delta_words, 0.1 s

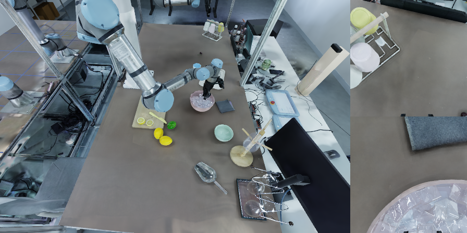R 244 915 854, -12 99 -6, 10 -5 -99, 35. L 362 698 1850, 19 98 -5, 12 -7 -99, 30. Camera 1008, 0 81 58, 100 -1 0

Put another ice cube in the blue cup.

R left 1 down 5 near 2 tipaway 0 open 1 L close 1
